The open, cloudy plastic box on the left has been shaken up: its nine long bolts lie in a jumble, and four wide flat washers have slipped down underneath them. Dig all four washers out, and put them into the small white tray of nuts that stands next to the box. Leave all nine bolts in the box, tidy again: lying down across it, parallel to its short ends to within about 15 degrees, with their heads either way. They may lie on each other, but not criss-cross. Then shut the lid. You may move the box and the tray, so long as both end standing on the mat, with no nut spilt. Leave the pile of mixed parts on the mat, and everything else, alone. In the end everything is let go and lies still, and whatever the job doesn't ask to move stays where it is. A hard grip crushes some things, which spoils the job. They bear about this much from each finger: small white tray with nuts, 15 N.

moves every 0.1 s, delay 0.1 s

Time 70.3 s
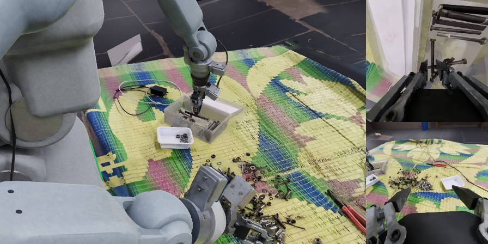C535 R535644374562559552563503422102e424550295 L513694537497599511461509408020e473539528

L500506500e509502491
L500502502500500501479
L501500502500500500479
L501500500500500500488
L500500499500500500493
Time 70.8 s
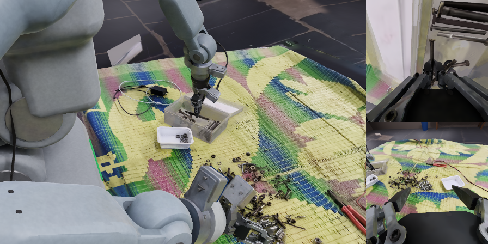C535 R535644374562559552563503422102e424550295 L513697538496599510461508408007e475541525

L499500499500500500493
L499500499500500500493
L500493498
L501486498
L502473499500498500493
L502465498500496500493
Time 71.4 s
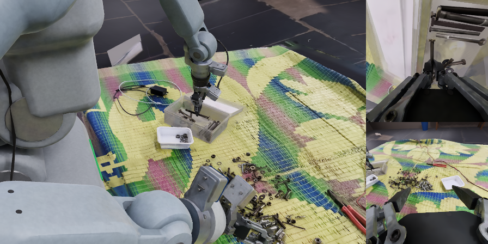C535 R535644374562559552563503422102e424550295 L513695537497599510461508408007e475539526

L504471495500491499493
L505482492500487498493
L503493490499484498493e502493499
L503498491499482498493e505496497
L504499495501483498493
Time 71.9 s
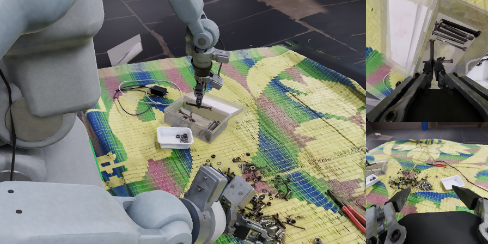C535 R535644374562559552563503422102e424550295 L515684534496600509483508402007e474529530

L503499494501482498493
L503500491500481499493
L502501491500481499493
L504501492500481498493e501502499
L505500494500481497493e501501499
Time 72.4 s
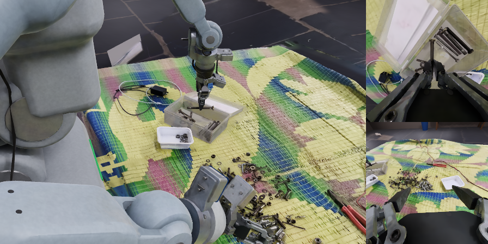C535 R535644374562559552563503422102e424550295 L516684530495599509517510402007e473531530

L504500495501482498493
L505499493500482498493
L504500492500482498493
L503500494500481498493
L503501492500481498493e480518512
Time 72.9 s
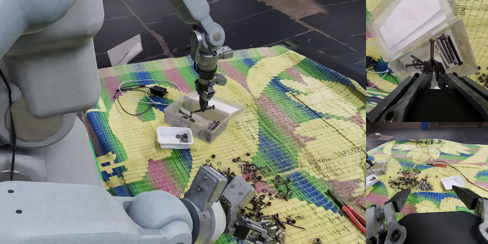C535 R535644374562559552563503422102e424550295 L518684527496600508549509413007e472533531

L503501493500481498493e476522513
L504503489499480497493
L505503489499481497493
L502509494500485499493e485523502
L500513498500490499493e483528501
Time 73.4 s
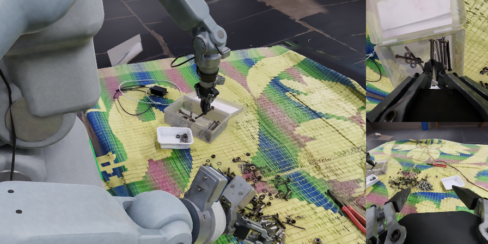C535 R535644374562559552563503422102e424550295 L520685524497600508575508434007e466540534

L500514498499491499493
L500510500500493499493
L502505502500496499493e490516500
L501505500e487518500
L500507500499497500493
